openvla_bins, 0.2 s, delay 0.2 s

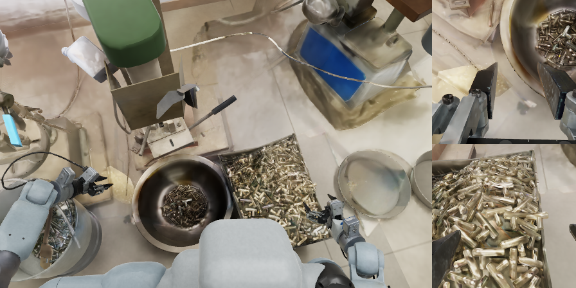R 376 205 1186, -23 -46 85, 96 -25 13, 101. L -431 150 1252, 43 -4 90, 73 60 -32, 38. Camera 1542, 0 -42 -91

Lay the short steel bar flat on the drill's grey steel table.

128 128 128 128 128 128 255 134 122 148 127 128 129 98
